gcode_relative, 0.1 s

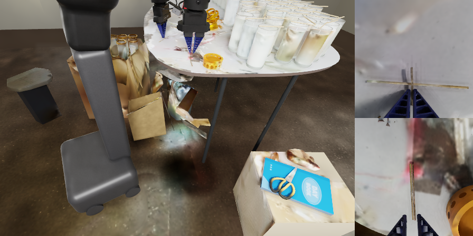R 309 -228 54, 4 8 -100, 90 -43 0, 14. L 318 60 13, 10 -13 -99, -79 -61 0, 6. Camera -124 -853 387, 38 62 -69, 87 -48 5

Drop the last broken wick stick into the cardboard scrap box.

T1 G91 G1 X0.0 Y0.0 Z0.0 A0.0 B0.0 C0.0 S14.6
T2 G91 G1 X0.0 Y0.0 Z0.0 A0.2 B-0.1 C-0.2 S0.0
